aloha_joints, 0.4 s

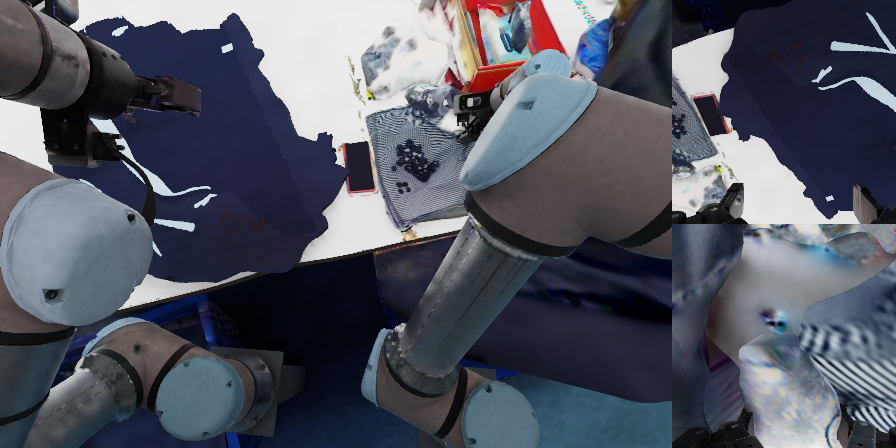R joints 68 -59 105 -149 -75 -82, 679 -278 39, 31 17 -94, -86 48 -20, 65. L joints 71 -126 111 -103 -82 -15, 377 277 439, 49 -3 -87, 2 100 -2, 88. Camera 64 1 819, 37 6 -93, 8 -100 -3
[1.242, -2.205, 1.946, -1.803, -1.436, -0.260, 1.00, 1.187, -1.026, 1.825, -2.600, -1.305, -1.431, 0.74]

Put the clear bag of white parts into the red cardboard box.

[1.242, -2.205, 1.946, -1.803, -1.436, -0.260, 1.00, 1.186, -1.098, 1.834, -2.539, -1.307, -1.433, 0.28]
